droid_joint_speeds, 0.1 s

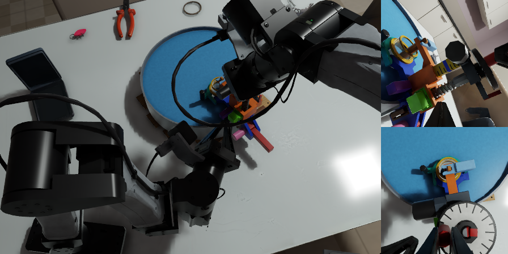R joints 47 96 89 -56 3 11, 286 -8 211, 36 29 -89, 58 -82 -4, 12. L joints -76 106 23 76 -65 -63, 229 18 137, 98 -19 -5, -6 -53 84, 0. Camera -88 -1 737, 46 12 -88, 13 -99 -7

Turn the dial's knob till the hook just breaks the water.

[-0.07, -0.05, -0.08, 0.04, -0.02, -0.09, 0.94, 0.00, 0.00, 0.00, 0.00, 0.00, 0.00, 1.00]
